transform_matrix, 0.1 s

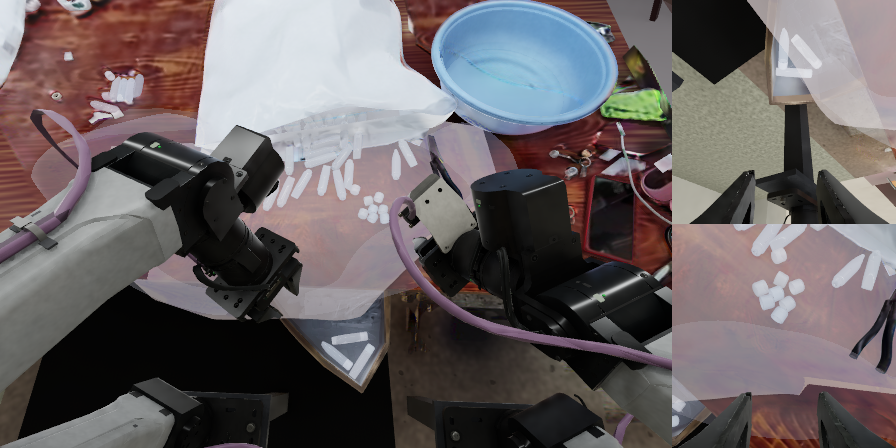R 257 -106 132, 58 29 -76, 65 -73 21, 34. L 159 96 129, -21 -29 -93, 84 -54 -2, 31. Camera 67 10 574, 42 4 -91, 3 -100 -3
right matrix: 0.497 0.650 0.576 0.257 0.615 -0.731 0.295 -0.106 0.613 0.208 -0.763 0.132; gripper: 0.034
left matrix: 0.500 0.841 -0.206 0.159 0.789 -0.540 -0.292 0.096 -0.357 -0.016 -0.934 0.129; gripper: 0.031

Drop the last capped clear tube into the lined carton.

done
